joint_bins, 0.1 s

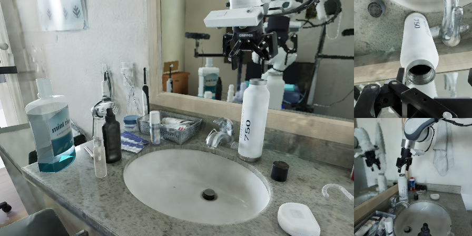R joints -4 10 2 -100 1 126 -5, 686 -24 277, 27 1 -96, -2 100 1, 87. Camera 85 -356 363, 65 68 -33, 72 -69 0

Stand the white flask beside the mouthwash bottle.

128 130 128 130 128 127 127 255
